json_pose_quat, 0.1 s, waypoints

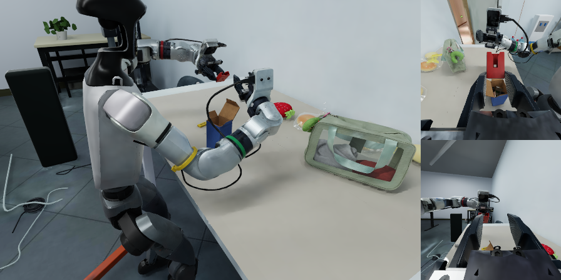R 339 -45 281, 9 90 42, 99 -12 5, 43. L 317 59 254, 2 -96 -26, -100 -3 3, 29. Camera -60 -638 483, 38 77 -50, 90 -45 0
{"right": {"position": [0.339, -0.045, 0.281], "rotation": [0.549, -0.391, -0.373, -0.638], "gripper": 0.043}, "left": {"position": [0.317, 0.059, 0.254], "rotation": [0.430, 0.577, -0.547, 0.428], "gripper": 0.029}}

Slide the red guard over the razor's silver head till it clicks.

{"right": {"position": [0.335, -0.036, 0.289], "rotation": [0.596, -0.365, -0.365, -0.615], "gripper": 0.044}, "left": {"position": [0.322, 0.044, 0.282], "rotation": [0.441, 0.560, -0.535, 0.453], "gripper": 0.000}}
